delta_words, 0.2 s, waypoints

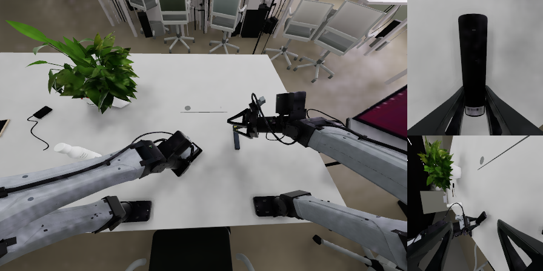R 130 395 240, -85 47 26, 49 87 2, 79. L -76 526 115, 25 96 12, 73 -10 -68, 35. Camera 564, 2 90 44, 100 -2 0

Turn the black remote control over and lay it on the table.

R tipaway 0 close 1 L right 12 up 33 near 1 tipnear 6 ccw 4 tipright 13 close 35
